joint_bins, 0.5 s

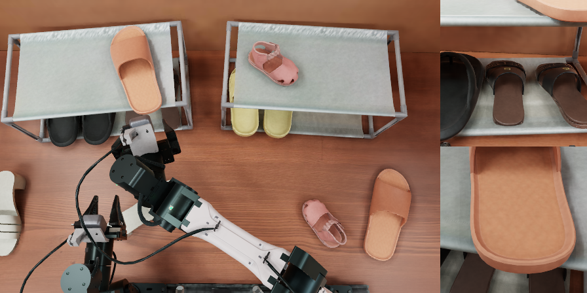R joints 58 118 104 -14 38 18, 394 183 268, 89 26 -38, 27 -96 0, 92. L joints 18 5 9 -9 17 1, 237 275 214, 100 2 -9, 2 -100 1, 45. Camera 152 6 969, 28 0 -96, 1 -100 0

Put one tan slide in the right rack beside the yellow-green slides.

116 154 145 141 118 121 255 128 128 128 128 128 128 124
